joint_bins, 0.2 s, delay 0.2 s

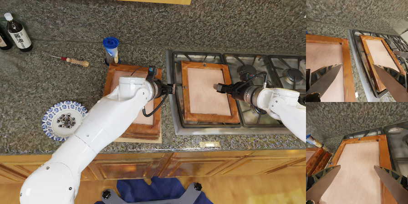R joints 27 -36 -39 -81 133 26 -8, 662 -256 123, 70 30 -65, 11 -94 -32, 85. L joints -13 -51 8 -80 -135 40 24, 646 30 152, 55 -48 -68, -34 -88 34, 84. Camera 151 199 878, 50 -14 -86, -10 -99 11

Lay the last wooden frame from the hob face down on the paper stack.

126 130 128 135 131 131 131 253 145 101 115 158 143 131 117 254
